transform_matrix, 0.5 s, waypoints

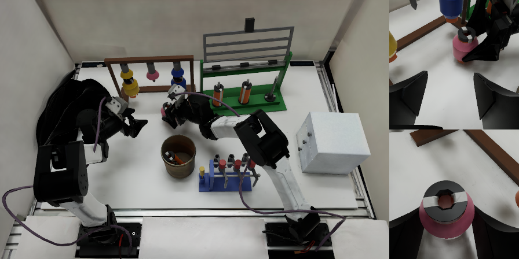R 457 135 52, 49 83 -26, 86 -50 1, 60. L 391 235 127, 73 -67 -13, -68 -73 0, 68. Camera -178 14 954, 52 1 -85, 0 -100 -2
right matrix: 0.118 0.864 0.490 0.457 0.227 -0.504 0.833 0.135 0.967 0.013 -0.255 0.052; gripper: 0.060
left matrix: 0.101 -0.679 0.728 0.391 -0.088 -0.734 -0.673 0.235 0.991 0.004 -0.134 0.127; gripper: 0.068

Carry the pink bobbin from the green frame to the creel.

right matrix: 0.122 0.875 0.469 0.451 0.235 -0.484 0.843 0.140 0.964 0.007 -0.265 0.048; gripper: 0.048
left matrix: 0.098 -0.680 0.726 0.392 -0.086 -0.733 -0.675 0.235 0.991 0.003 -0.131 0.126
